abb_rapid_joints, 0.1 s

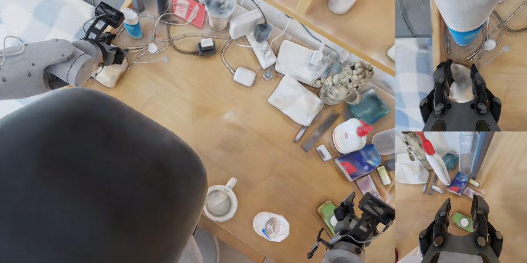R joints -122 -62 114 -123 -54 -2 30, 367 -403 132, 85 0 -52, -1 -100 0, 49. L joints 83 -30 -56 -110 28 35 -34, 390 337 41, 55 3 -83, 5 -100 -1, 40. Camera 163 -72 1056, 14 9 -99, 54 -84 0
T_ROB_R: MoveAbsJ [-122.0,-61.9,114.0,-122.9,-54.2,-1.9,30.1], vmax, fine, tool0;
T_ROB_R: g_MoveTo 48.6;
T_ROB_L: MoveAbsJ [82.7,-30.3,-56.4,-110.2,28.4,35.3,-34.1], vmax, fine, tool0;
T_ROB_L: g_MoveTo 39.5;

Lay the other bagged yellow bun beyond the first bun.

T_ROB_R: g_MoveTo 49.7;
T_ROB_L: MoveAbsJ [84.3,-29.6,-56.8,-111.2,27.9,35.9,-33.3], vmax, fine, tool0;
T_ROB_L: g_MoveTo 38.2;
